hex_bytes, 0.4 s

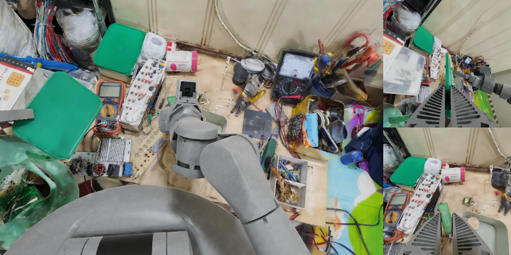R 4 700 317, -9 81 57, 99 11 1, 24. L -307 544 221, 75 53 39, 63 -75 -20, 9. Camera 835, 7 94 35, 100 -7 0

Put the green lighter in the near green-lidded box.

5B5AE678264873D9BFD49800800800800800800FFF
